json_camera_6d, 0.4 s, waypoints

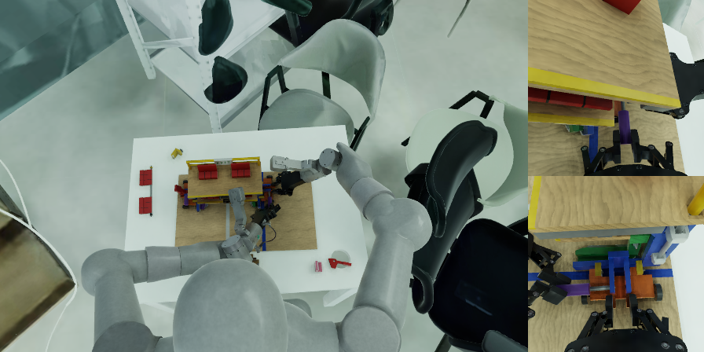R 40 39 1337, -68 33 65, -6 -91 40, 19. L 18 105 1301, 35 -44 83, 82 -28 -50, 13. Camera 1278, -1 -40 -92
{"right": {"position": [0.040, 0.039, 1.337], "rotation": [-0.729, -0.237, -0.642, -0.056, -0.914, 0.401], "gripper": 0.019}, "left": {"position": [0.018, 0.105, 1.301], "rotation": [-0.448, -0.855, -0.260, 0.821, -0.279, -0.497], "gripper": 0.013}}

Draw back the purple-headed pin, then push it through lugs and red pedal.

{"right": {"position": [0.042, 0.039, 1.336], "rotation": [-0.729, -0.237, -0.642, -0.056, -0.914, 0.401], "gripper": 0.037}, "left": {"position": [0.017, 0.108, 1.300], "rotation": [-0.448, -0.855, -0.261, 0.823, -0.280, -0.495], "gripper": 0.000}}
